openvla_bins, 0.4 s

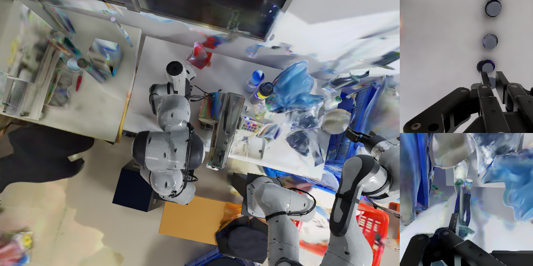R 637 -8 958, 8 -42 91, -98 -18 0, 88. L -103 -238 1319, 0 8 100, -98 -18 1, 14. Camera 1326, 0 -8 -100

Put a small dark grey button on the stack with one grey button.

128 128 128 128 128 128 255 126 132 148 128 128 128 0
